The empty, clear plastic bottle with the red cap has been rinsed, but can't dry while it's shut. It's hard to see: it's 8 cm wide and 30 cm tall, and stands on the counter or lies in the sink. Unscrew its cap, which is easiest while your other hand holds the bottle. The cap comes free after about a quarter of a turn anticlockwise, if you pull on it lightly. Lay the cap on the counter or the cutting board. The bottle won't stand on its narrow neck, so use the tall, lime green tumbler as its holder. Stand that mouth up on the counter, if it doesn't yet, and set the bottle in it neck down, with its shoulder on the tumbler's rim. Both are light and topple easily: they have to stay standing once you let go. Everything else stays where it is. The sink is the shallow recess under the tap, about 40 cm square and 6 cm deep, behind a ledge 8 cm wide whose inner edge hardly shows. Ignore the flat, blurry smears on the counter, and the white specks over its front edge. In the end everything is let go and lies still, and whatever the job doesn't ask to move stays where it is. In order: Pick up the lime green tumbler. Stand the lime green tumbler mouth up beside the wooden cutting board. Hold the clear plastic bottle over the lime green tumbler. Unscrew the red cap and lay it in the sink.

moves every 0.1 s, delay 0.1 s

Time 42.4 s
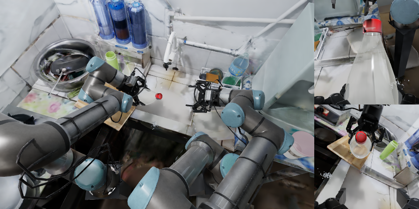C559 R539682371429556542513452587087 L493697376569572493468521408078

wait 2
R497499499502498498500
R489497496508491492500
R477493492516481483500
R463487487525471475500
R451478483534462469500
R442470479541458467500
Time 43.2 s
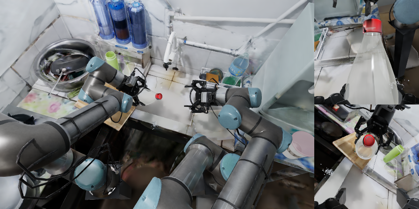C559 R535681370431560539496443582087 L493697376569572493468521408078

R439463477544457469500
R442460477542461474500
R453465480534470481500
R467474485523480488500
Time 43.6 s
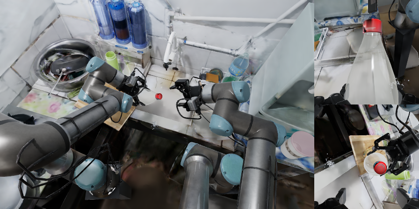C559 R519673365435566537451426546087 L493697376569572493468521408078

R480483491514488493500
R489490495508494496500
R495495498504497498500
R498497499
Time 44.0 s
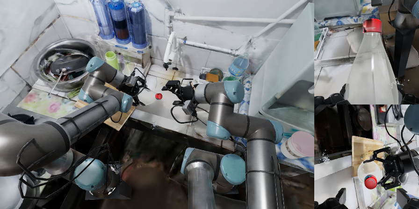C559 R515669363435566538443425533087 L493697376569572493468521408078

hold
hold
hold
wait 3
R497504502500500500470
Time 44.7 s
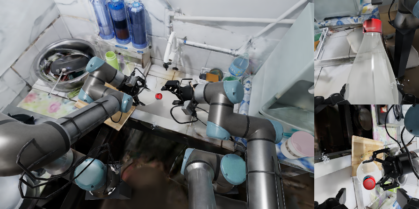C559 R514668362435566538442425531087 L493697376569572493468521408078

R493508504500500500470
R489512506499500500470
R486516508
R485518508499500500483
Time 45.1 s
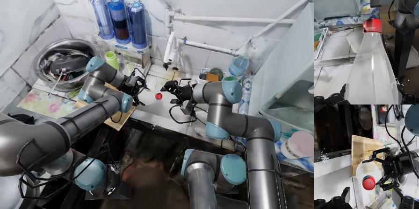C559 R513670363435566538442425531060 L493697376569572493468521408078

R487515507
R487515507
R487515507
R487515507
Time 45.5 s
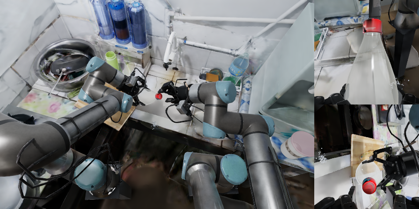C559 R509673366435566538442425531057 L493697376569572493468521408078

R487515507
R487515506
R487515506
R490512504
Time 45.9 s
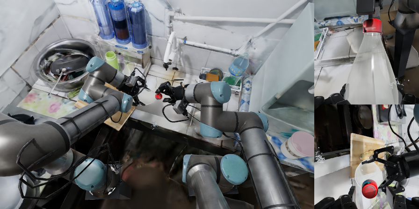C559 R507676367435566538442425531057 L493697376569572493468521408078

R493509503
R496506501499500501460
R498504500499500501460
R499503500499500501460
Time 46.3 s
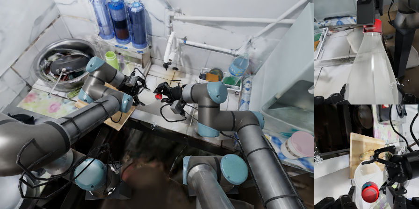C559 R505678368435566538442425531057 L493697376569572493468521408078

R499502499
R499502500499500500460
R500501500500500500468
R500501500500500500468
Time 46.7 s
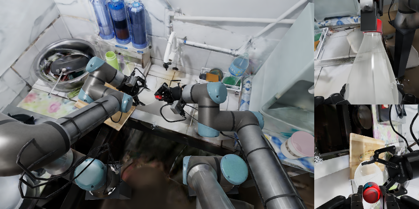C559 R505678368435565538443424532032 L493697376569572493468521408078

R500501500500500500468
hold
hold
hold
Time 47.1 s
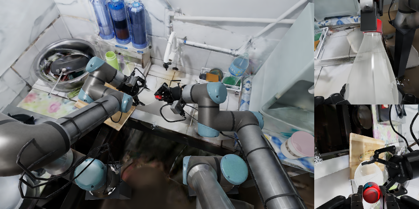C559 R505678368434565538443424532032 L493698377568573493468521408078

hold
R501500499
hold
R501500499515485491490
R501500499531469482490
R501499499546455474490
R501499499556445469490
R501499499561440466490
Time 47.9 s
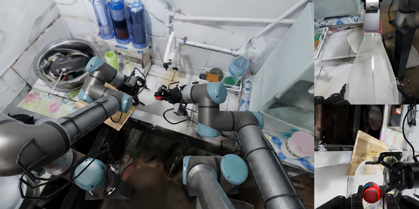C559 R505678368435566538428431496032 L493698376569572493468521408078

R501499499564437465490
R502498499551450472490
R503498499537463479490
R502498499540461478490
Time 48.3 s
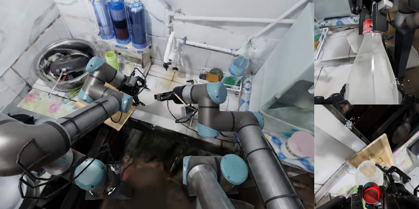C559 R505678368435566538427459445032 L493697376569572493468521408078

R502498499545456475490
R501498500553448471490
R501498500559442468490
R502498500546454474490
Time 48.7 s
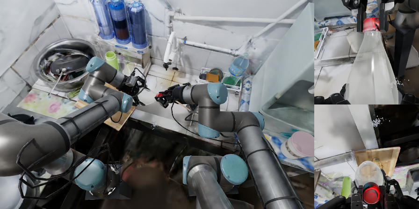C559 R505678368435566538453505412032 L492698377568573493468521408078

R503497499533467482490
R504496498520479488490 L501499499
R505494497511489494490 L501499499
R507492496506495497490
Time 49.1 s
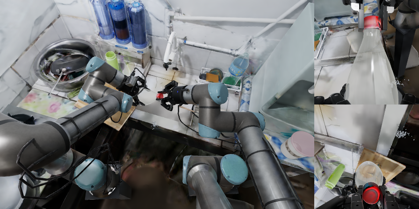C559 R506677367435566537480532408031 L493698376569572493468521408078

R508490496503498499490
R511487494
R513485493
R515483492
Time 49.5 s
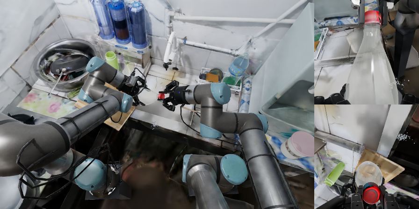C559 R507676366435566537483535408031 L493697376569572493468521408078

R513485493
R510488495
R506492497
R504494498
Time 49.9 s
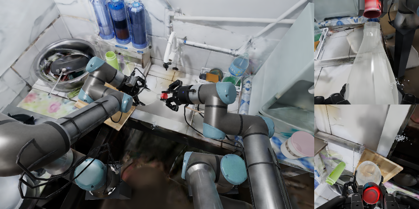C559 R511673364435566537483535408031 L493697376569572493468521408078

R502496499
R501497500
R501497500
hold
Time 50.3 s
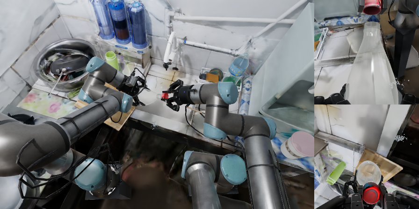C559 R511672364435566538483536408031 L493697376569572493468521408078

hold
hold
hold
hold
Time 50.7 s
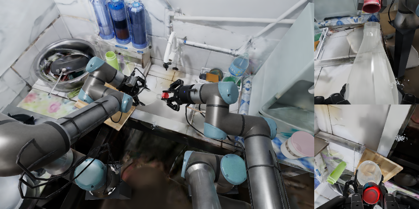C559 R511671364435566538483536408031 L493697376569572493468521408078

hold
R503507503500500498490
R515524508498501493490
R532549515496502485490
R553577520492502477490
R575601520489502468490
R564585515490501473490
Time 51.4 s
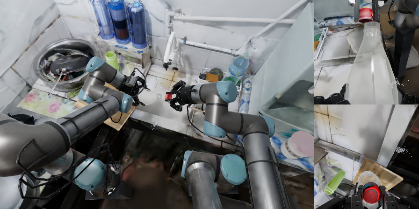C559 R520684368445575536486535407031 L493697376569572493468521408078

R577595507487500469490
R587600496484497466490
R571580494486497473490
R580584484483495470490
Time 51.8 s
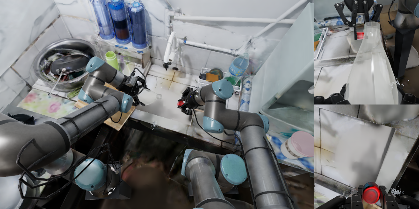C559 R536704370463589528493528404031 L493697376569572493468521408078

R582581476481494470490
R584578469480492470490
R578568466480492473490
R561551470484493479490
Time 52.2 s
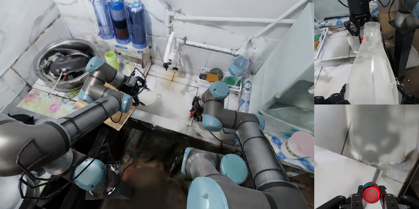C559 R555723365486598513503513401031 L493697376569572493468521408078

R541533478488495486490
R524519486493497492490
R513510492496498496490
R506505495498499498490
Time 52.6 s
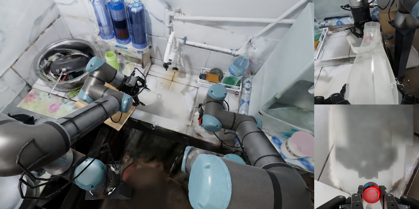C559 R567733359499600501509501400031 L493697376569572493468521408078

R503503497
R501502498
R501502498
hold
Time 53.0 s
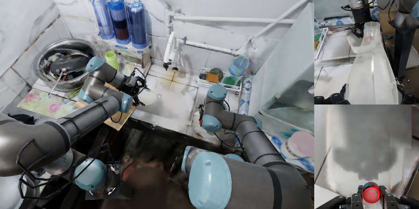C559 R568733358500600500509500400031 L493697376569572493468521408078

hold
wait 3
L500500502502500500490
L499500509506501500490
L497500519512503500490
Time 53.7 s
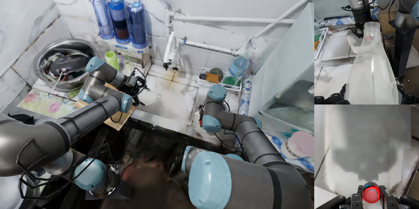C559 R568734358500600500509500400031 L493697377569572493468522408078

L493501531520506501490
L490501545528508502490
L486499559536510504490
L481497570543511506490
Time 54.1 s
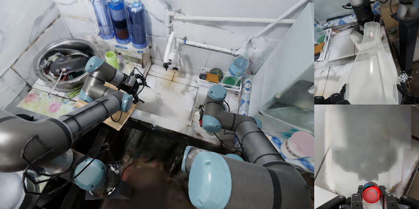C559 R568734358500600500509500400031 L492698383568573500464534413078

L476495580550512509490
L470491588555513512490
L464486593559513515490
L457480595562512519490
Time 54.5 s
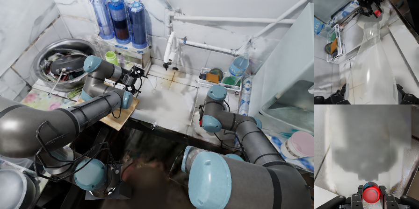C559 R568734358500600500509500400031 L487697401566572523454562437078

L450475595564511523490
L444470592565508527490
L438465587564506531490
L433461579563502534490
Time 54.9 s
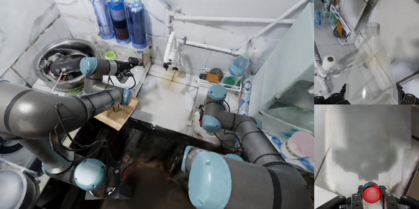C559 R568734358500600500509500400031 L475691427557559556436575486077

L429458570560499536490
L426456559557496537490
L425456548552493537490
L426458537548491536490
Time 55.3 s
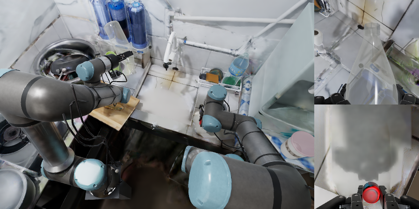C559 R568734358500600500509500400031 L459681444543538582417553519077

L429460527543489534490
L434464518538488532490
L441468511532487528490
L449473506527488524490
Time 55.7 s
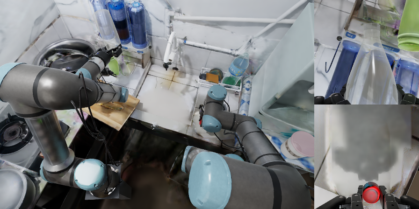C559 R568734358500600500509500400031 L442672451528515595405520525077

L459479502521489519490
L470485500515492514490
L480491500509494509490
L488495500505497505490
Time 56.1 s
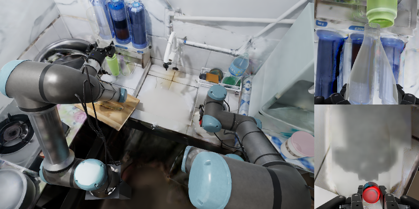C559 R568734358500600500509500400031 L433667452519502598402503519077

L493497500503498502490
L497498500
L498499500
hold
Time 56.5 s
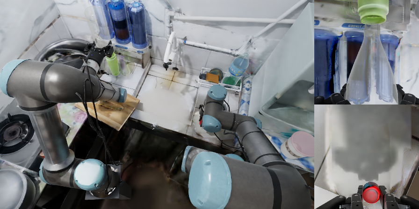C559 R568734358500600500509500400031 L432667452517500599401500517077

hold
hold
hold
hold
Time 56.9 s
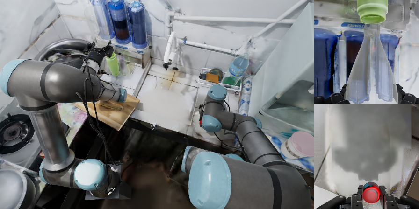C559 R568734358500600500509500400031 L432666452517500599401500517077

R500501500 L501501506
R500502500 L502502512
R500503500 L502502512
R500504500 L502503516
R500505500 L502503518
R500505500 L503504521
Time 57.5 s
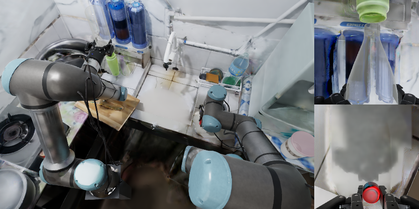C559 R568734358500600500509500400031 L432667455517500599401500517077

R500506500 L503504522
R500506500 L502509519
R500506500 L502514516
R500506500 L502518513
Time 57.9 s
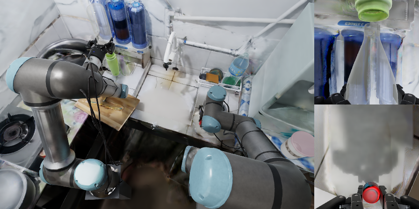C559 R568735358500600500509500400031 L433668460517500599401500517077

R500506500 L502519510
R499506500 L501520507
R499506500 L501520505
R499506499 L501520503
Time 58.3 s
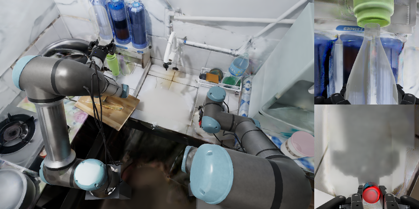C559 R568737358500600500509500400031 L433673462517500599401500517077

R500505499 L500520501
R500505499 L500518500
R500504500 L500514500
R500503500 L500513500
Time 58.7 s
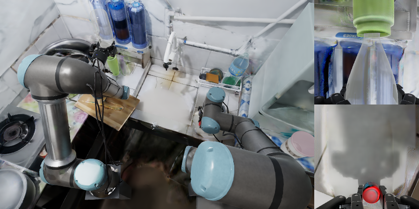C559 R568738358500600500509500400031 L433677463517500599401500517077

R500503500 L501512500
R500503500 L501512500
R500503500 L501511500
R500503500 L501511500
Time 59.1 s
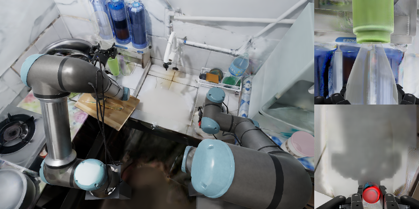C559 R568739358500600500509500400031 L433680463517500599401500517077

R500503500 L500510500
R500502500 L500509500
R500502500 L501508500
L501507500
